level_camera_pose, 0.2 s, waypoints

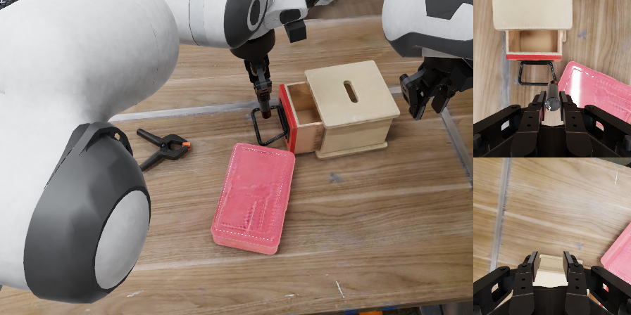R 304 634 548, 1 100 1, -94 2 -35, 32. L 43 681 628, 17 99 2, 20 -1 -98, 17. Camera 883, 0 82 58, 100 0 0
R576659387501600501406502465032 L511670407517599502520499402017

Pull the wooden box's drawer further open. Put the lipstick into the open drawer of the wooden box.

R576657386500600499407500463032 L519670414517598503520499402000
